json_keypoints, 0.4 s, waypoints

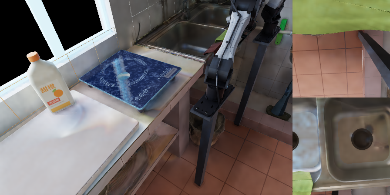R 271 -358 314, 47 1 -88, 0 -100 -1, 98. L 94 -175 15, 14 2 -99, 1 -100 -2, 98. Camera -201 847 542, 54 -50 -68, -75 -66 -12
{"right": {"points": [215.3, -359.4, 420.7, 271.3, -299.0, 315.3, 271.1, -417.1, 313.7]}, "left": {"points": [77.1, -177.4, 133.4, 94.1, -233.7, 13.5, 92.9, -116.1, 15.7]}}

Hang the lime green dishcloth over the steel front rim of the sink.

{"right": {"points": [215.2, -359.3, 420.7, 271.3, -298.9, 315.4, 271.0, -417.1, 313.7]}, "left": {"points": [78.3, -176.9, 137.1, 95.1, -234.0, 17.2, 93.4, -115.8, 19.0]}}
